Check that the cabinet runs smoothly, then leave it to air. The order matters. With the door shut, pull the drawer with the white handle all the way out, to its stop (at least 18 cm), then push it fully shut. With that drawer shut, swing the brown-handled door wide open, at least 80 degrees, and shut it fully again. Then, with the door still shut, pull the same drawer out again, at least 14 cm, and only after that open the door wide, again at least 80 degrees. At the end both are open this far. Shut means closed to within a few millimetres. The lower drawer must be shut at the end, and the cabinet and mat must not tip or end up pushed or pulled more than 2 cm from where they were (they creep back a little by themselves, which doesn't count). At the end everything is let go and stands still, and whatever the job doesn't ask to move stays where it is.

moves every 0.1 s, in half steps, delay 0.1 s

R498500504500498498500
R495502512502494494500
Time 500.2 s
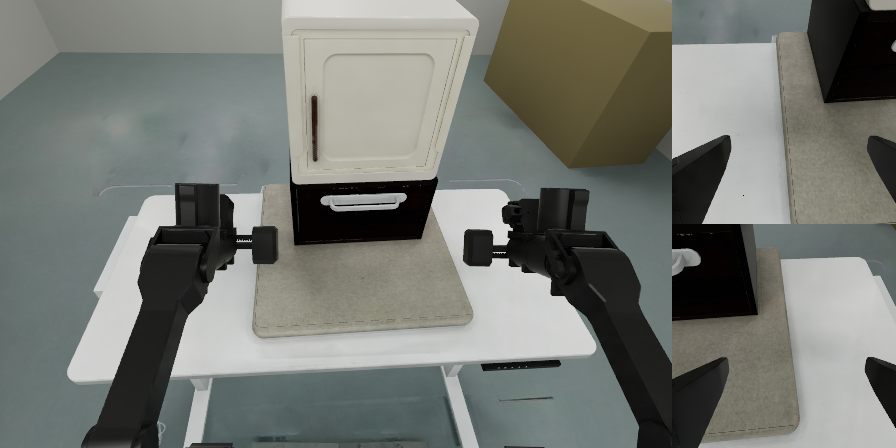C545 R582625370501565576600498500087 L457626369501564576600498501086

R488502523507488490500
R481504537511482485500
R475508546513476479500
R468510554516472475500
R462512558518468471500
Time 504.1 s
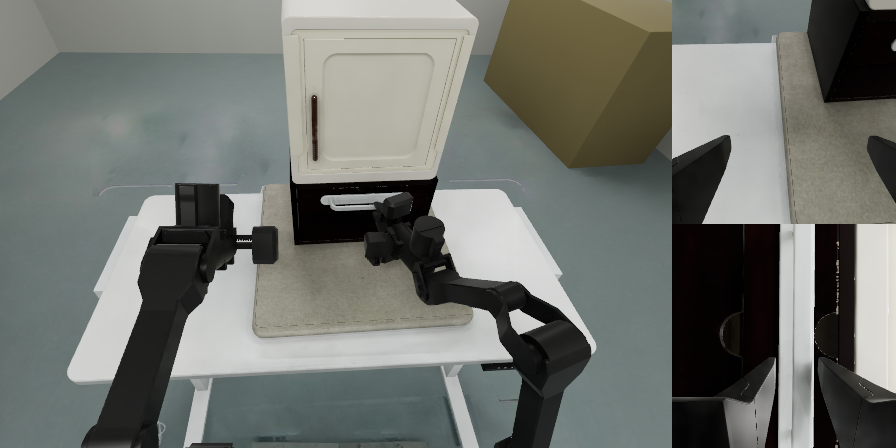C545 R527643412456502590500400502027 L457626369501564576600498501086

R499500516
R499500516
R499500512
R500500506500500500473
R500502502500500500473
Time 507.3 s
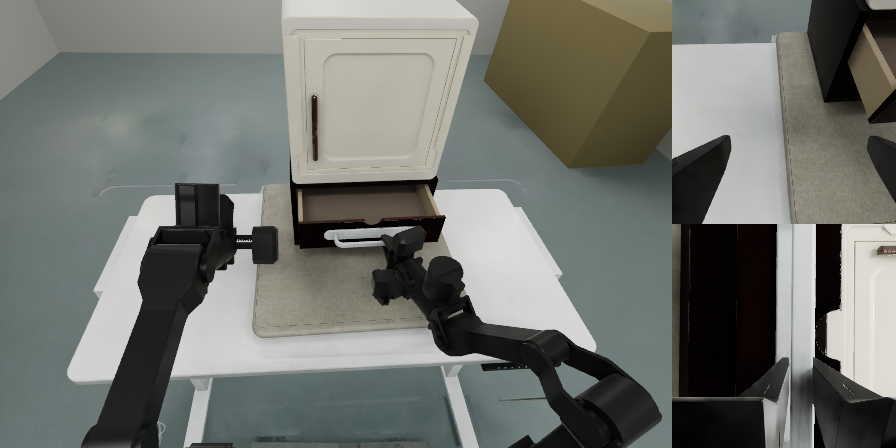C545 R530642386456501590500400501010 L457626369501564576600498501086

R504504468
R504504470
R502504474
R502504476
R502504476
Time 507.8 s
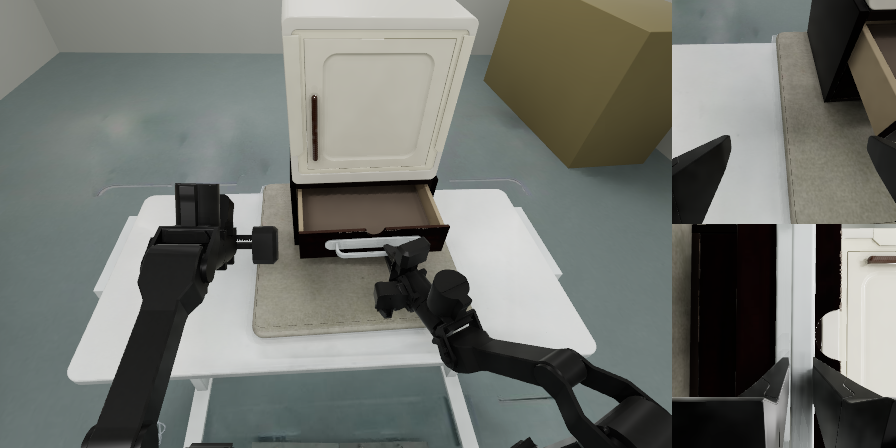C545 R531642379456501590500400501010 L457626369501564576600498501086

R502502478
R501504482
R501504482
R501504484
R501502486
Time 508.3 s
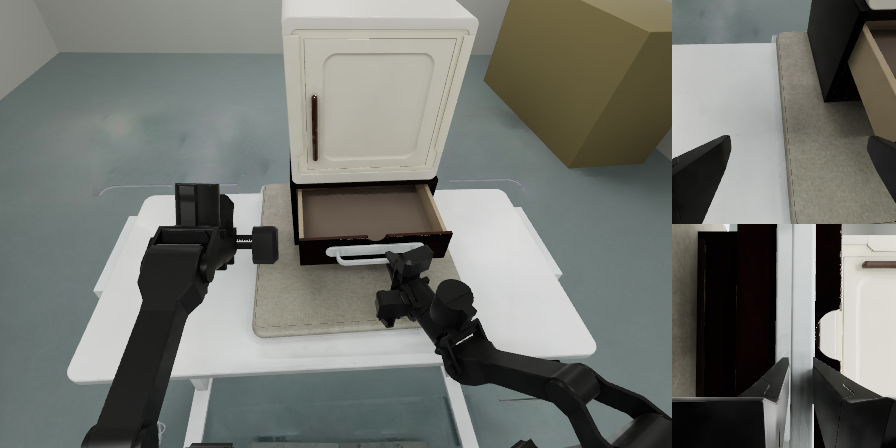C545 R531642374456501590500400501010 L457626369501564576600498501086

R501502488
R501504488
R501504488
R501502490
R501502490
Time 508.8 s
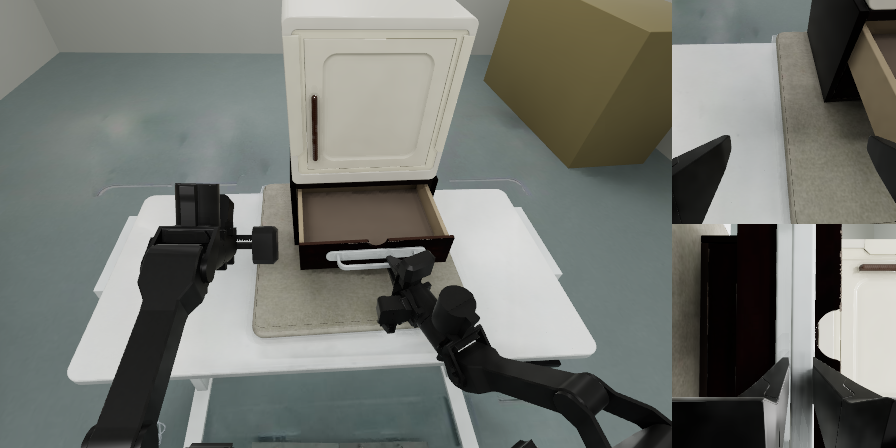C545 R532642372456501590499400501010 L457626369501564576600498501086

R501502490
R501504488
R501502488
R501502490
R501502490498500500490
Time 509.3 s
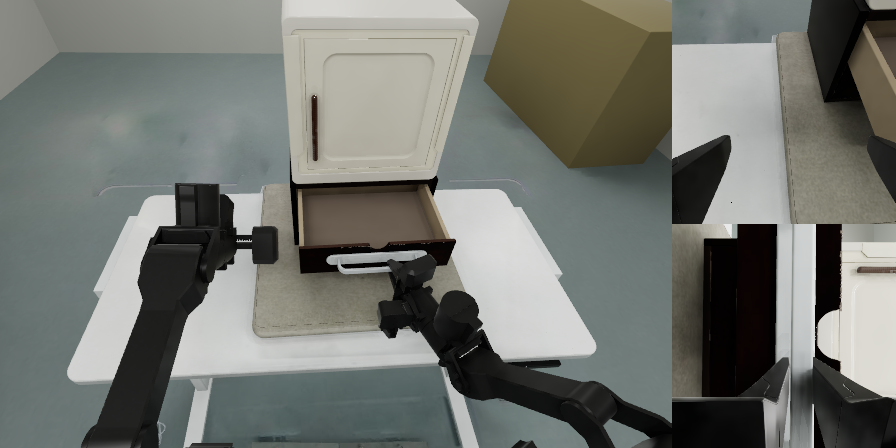C545 R532642369456501590499400501010 L457626369501564576600498501086

R501502490
R501502490
R500502494
hold
hold
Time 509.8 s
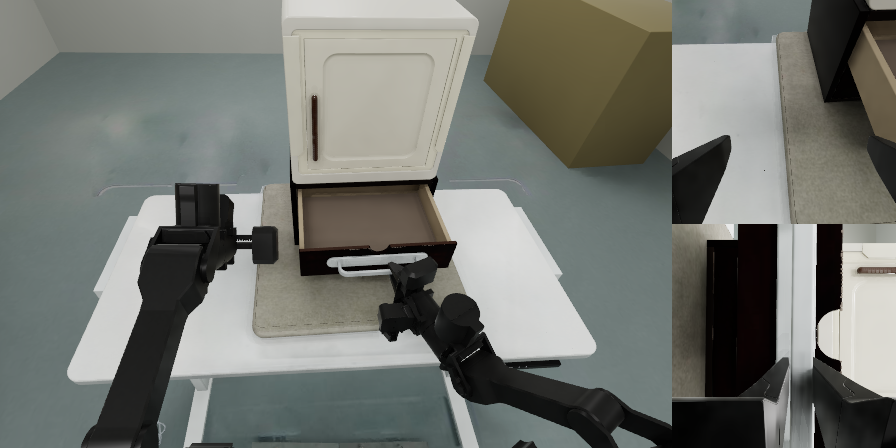C545 R532642368456502590499400502010 L457626369501564576600498501086

R500504498
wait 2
R498504498
R498504498
R498502506
R497500516
R496496524
R496500528
R496500530
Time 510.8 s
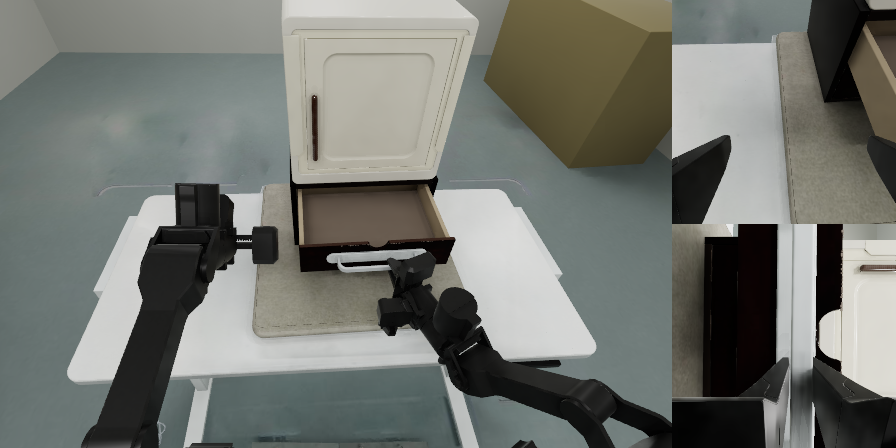C545 R532642371456502590499400502010 L457626369501564576600498501086

R496500530
R496500530
R496500530
R496498528
R497500522
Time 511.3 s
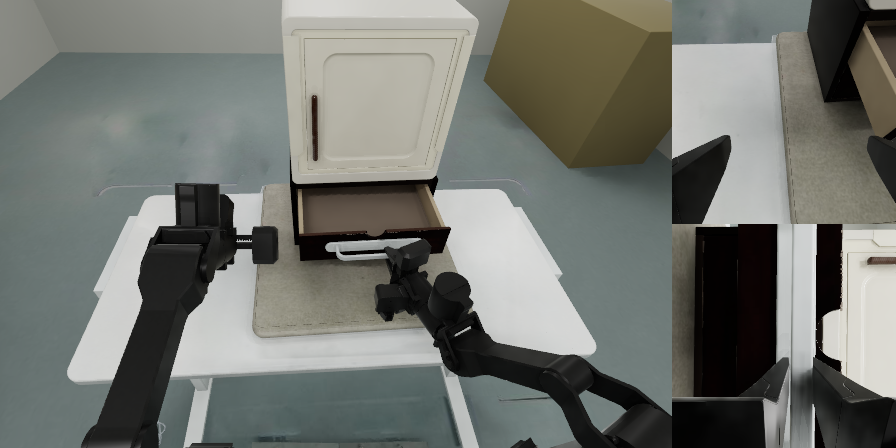C545 R531642379456502590499400502010 L457626369501564576600498501086

R497500522
R496500526
R498500530
R496500530
R496500530
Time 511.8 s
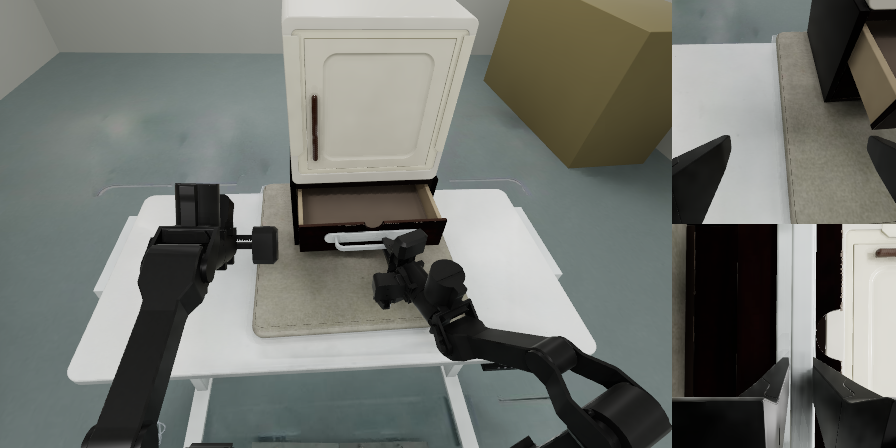C545 R530642385456502590500400502010 L457626369501564576600498501086

R496498530
R496500530
R497500522
R498500522
R498498526
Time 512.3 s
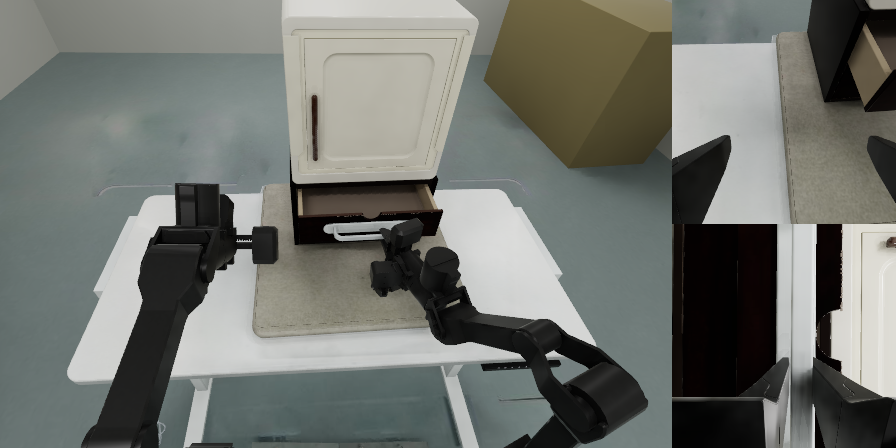C545 R530642392456502590500400502010 L457626369501564576600498501086

R496500530
R496498530
R496500530
R496500530
R496500530
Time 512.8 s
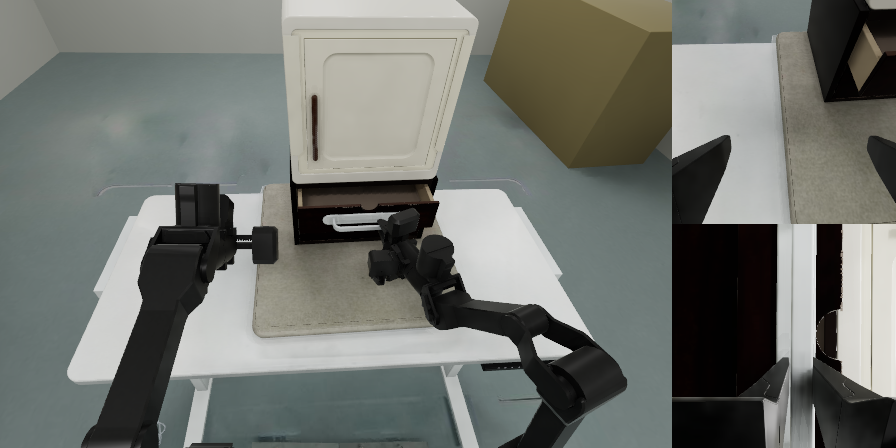C545 R529642399456503590500400503010 L457626369501564576600498501086

R497500522
R498498522
R497498522502500500490
R498498524
R499500520
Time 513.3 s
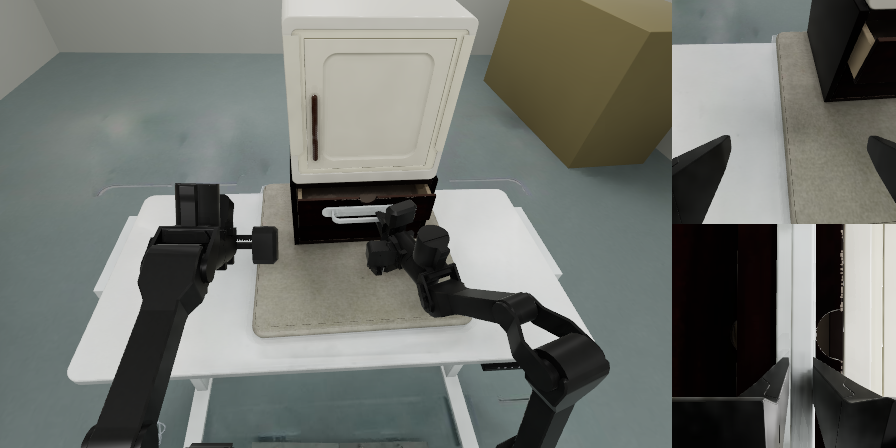C545 R528642405456502590500400502010 L457626369501564576600498501086

R497500518
R497498516
R499500516
R499500514
R499500512
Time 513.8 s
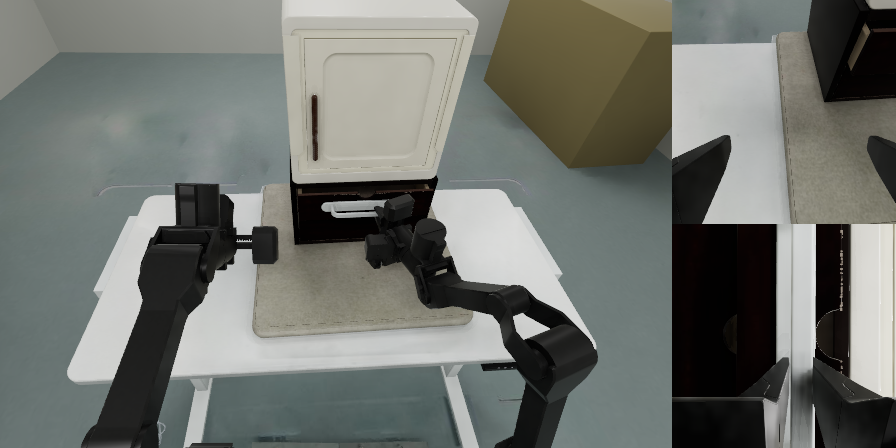C545 R528642410456502590500400502010 L457626369501564576600498501086

R497500510
R499500510
R499500510
R499500510
R499498510
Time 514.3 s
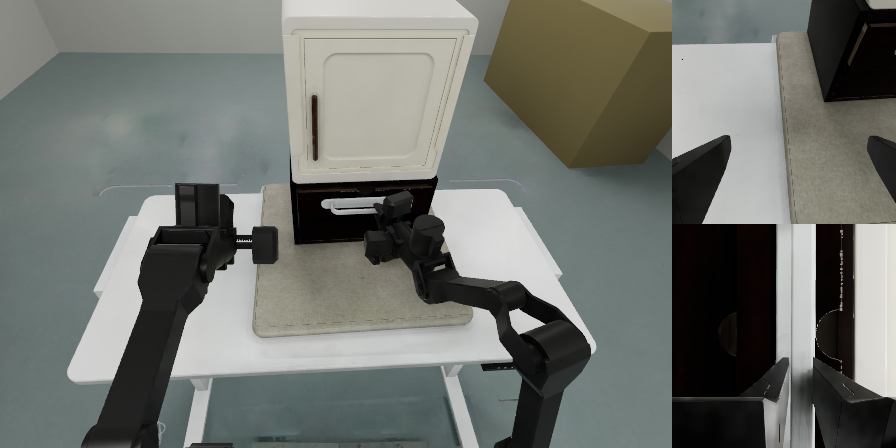C545 R527642412456502590500400502010 L457626369501564576600498501086

R499500508
R499500508
R497498508
R499498510
R497500510
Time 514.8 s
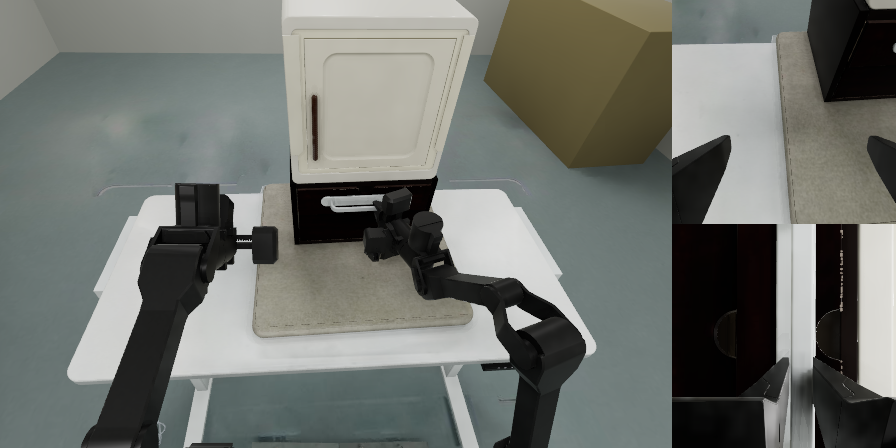C545 R527642414456502590500400502010 L457626369501564576600498501086

R499500508
R500500504
R500500502
R500500502500500498526
R500502502500500498526
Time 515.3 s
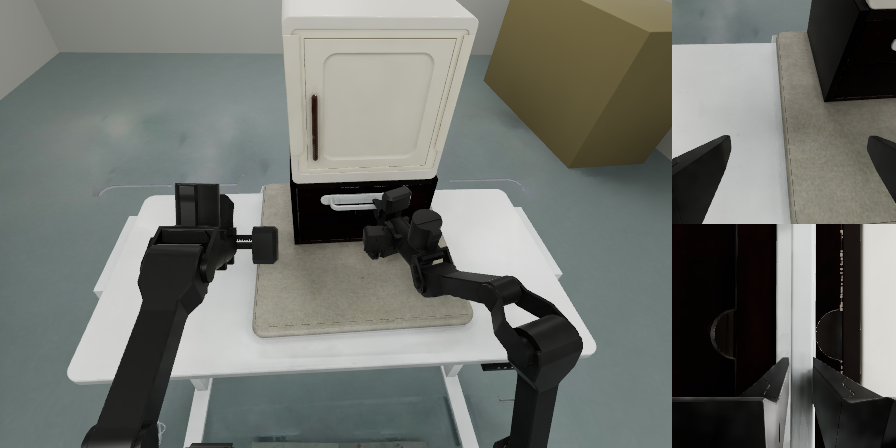C545 R527642416456502590500400502011 L457626369501564576600498501086

R500500502500500500524
R500500500500500500505
hold
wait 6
L502496506502500500500
L509488521508502503500
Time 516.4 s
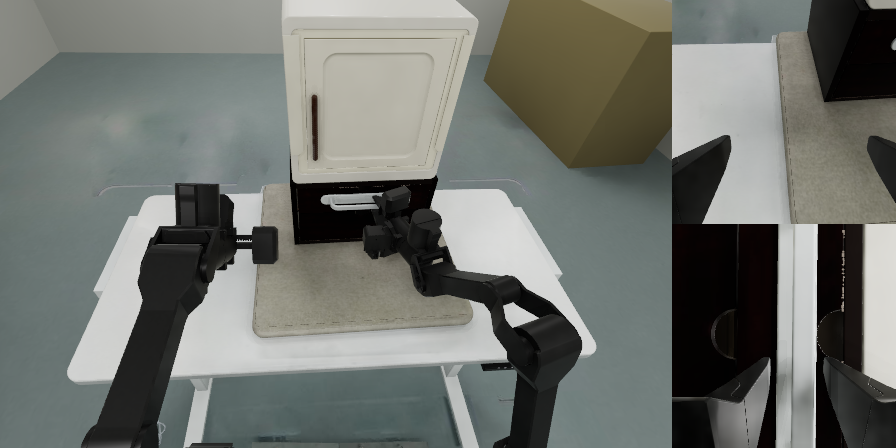C545 R527643416456502590499400502034 L457626369501564577600498501086

L517474541516502507500
L526460560523502510500
L537448573532502508500
L551442580536504506500
L561434580538502507500
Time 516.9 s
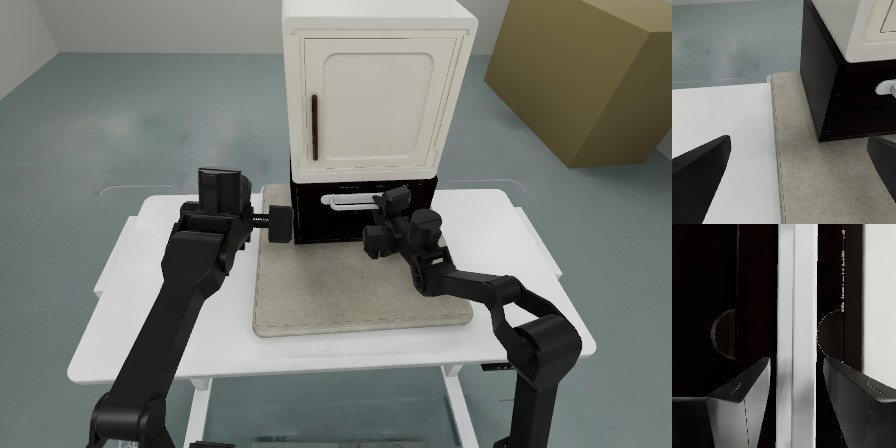C545 R527643416456502590499400502034 L464617382500549587600503498086

L569430573540502503500
L576432563540502499500
L579434553538500497500
L575440541536500494500
L568448529533500492500
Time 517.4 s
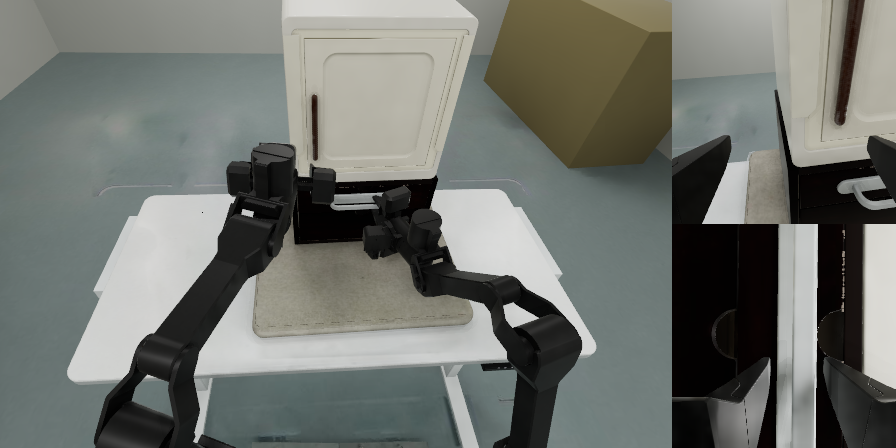C545 R527643416456502590499400502034 L482602399501518598600505498086

L559458520527500492500
L543470511519500493500
L526482506510500495500
L508492503
hold
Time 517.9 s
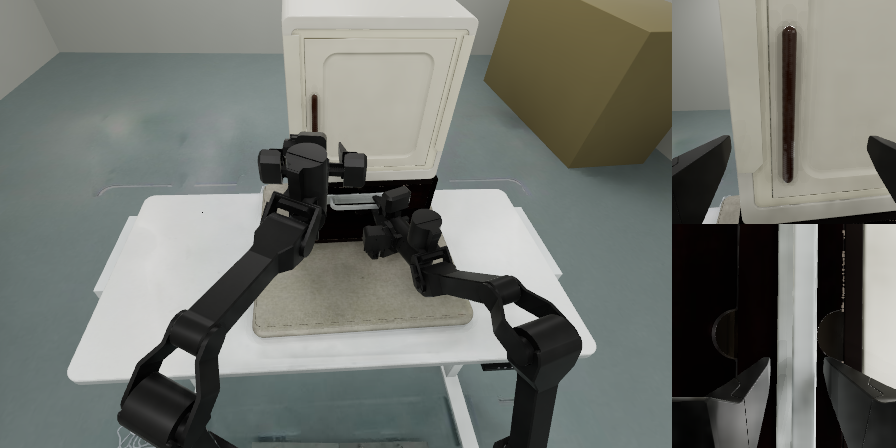C545 R527643416456502590499400502034 L494594403502501600600500498086

hold
hold
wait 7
L501498510500498500460
L498500524500496500460
L498500530500496500460
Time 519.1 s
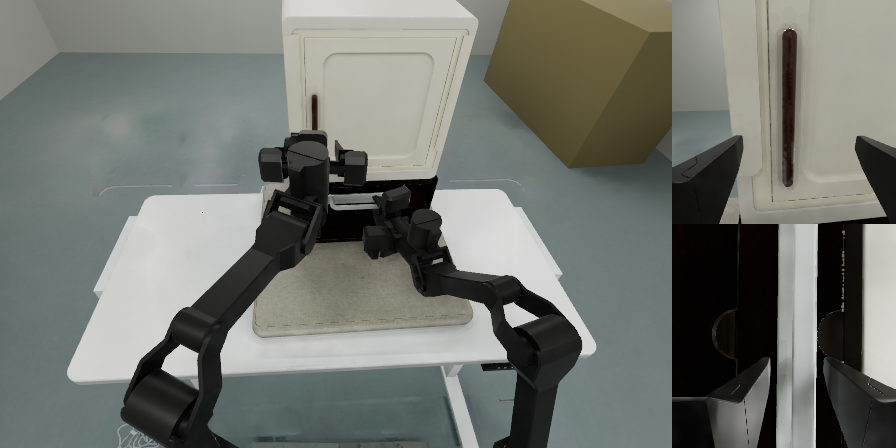C545 R527643416456502590499400502034 L494593405501500600600500499060

L498502530500496500477
L499500520
L499502520
L496500526500496500500
L496500526
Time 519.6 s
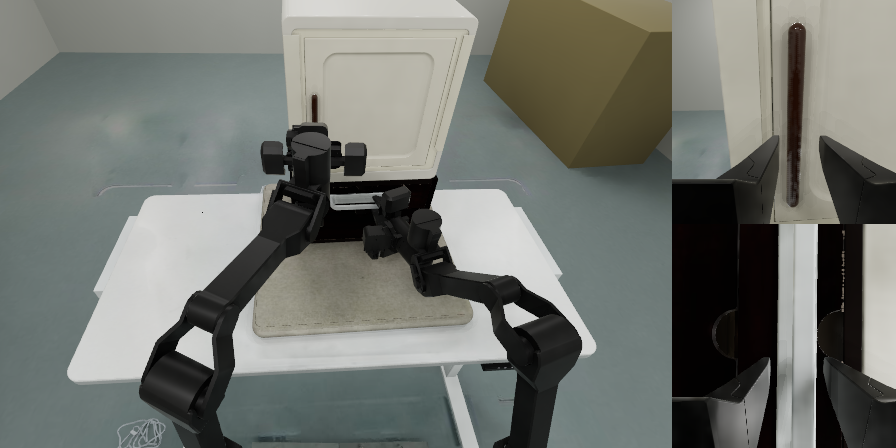C545 R527643416456502590499400502034 L493594411498500600600500502025

L498498522
L497498520
L497500516500498500500
L499502512
L500502506500500500475
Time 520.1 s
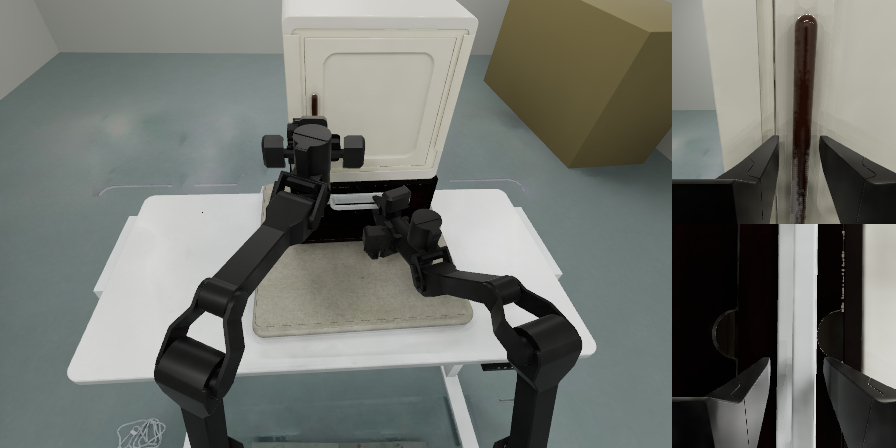C545 R527643416456502590499400502034 L493594416496501600600500504025

L500498500500500500475
L500500500500500500489
L500498500500500500490
L502500500500500500490
L500500500500500500490
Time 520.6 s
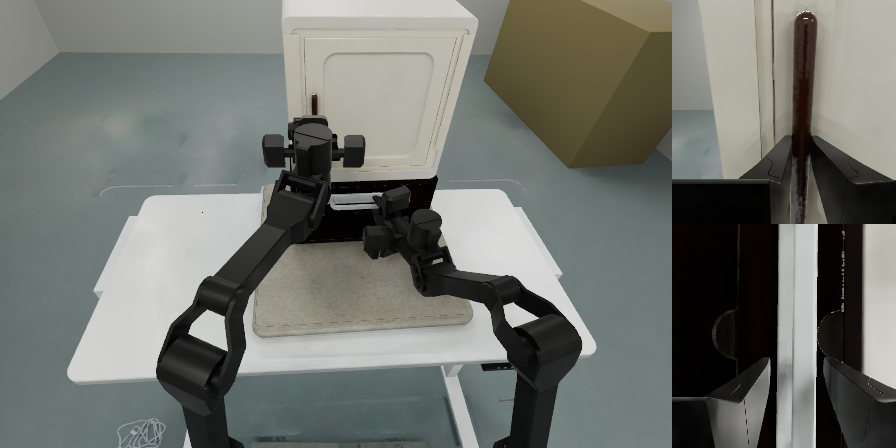C545 R527643416456502590499400502034 L493594417496501600600500504010

R503502490 L500500494
R503504480 L503502488
R502504474 L505502480500502500490
R502504472 L506500472500504500491
R504502472 L508500470500506500491
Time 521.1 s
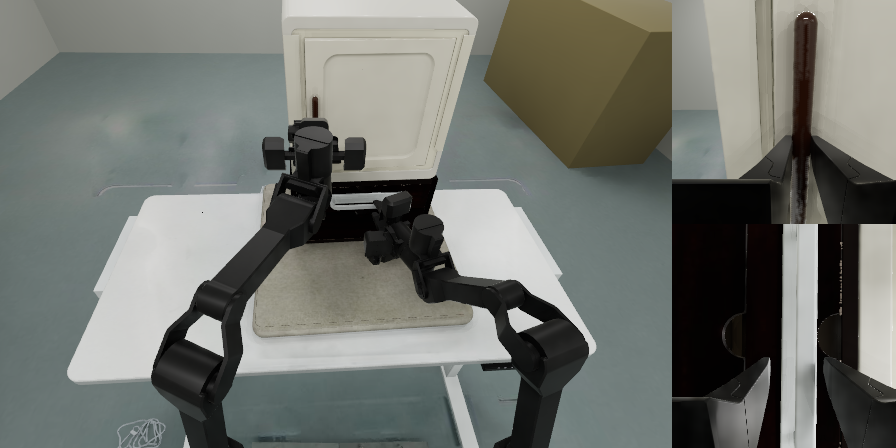C545 R527643412455503589499400503034 L493594414497501600600500503010

R504504472 L508500470
R504502476 L508500474
R504502476 L508500474500504500491
R504502474 L510500473500506500491
R504504474 L512502471500506500491
